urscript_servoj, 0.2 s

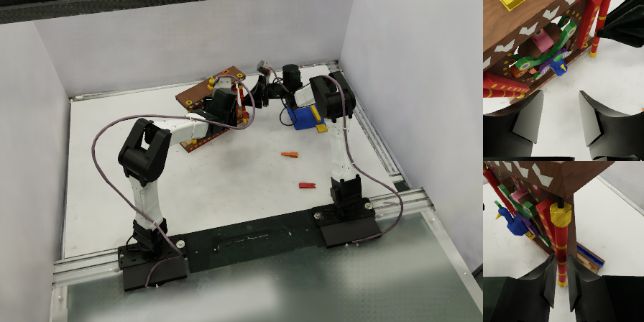R joints 7 124 72 39 -64 -4, 480 -94 121, 32 94 -11, 93 -33 -14, 13. L joints -47 98 68 -4 -29 -19, 372 13 160, 84 -19 -51, -23 -97 0, 50. Camera -595 162 1148, 61 -14 -78, -22 -98 0
servoj([0.1284, 2.1683, 1.2484, 0.6817, -1.1157, -0.0717]) # right
rq_move(217) # right
servoj([-0.8276, 1.7157, 1.1818, -0.0767, -0.5010, -0.3236]) # left
rq_move(106) # left

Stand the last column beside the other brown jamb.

servoj([0.1266, 2.1625, 1.2533, 0.7312, -1.1207, -0.0429]) # right
rq_move(255) # right
rq_move(105) # left
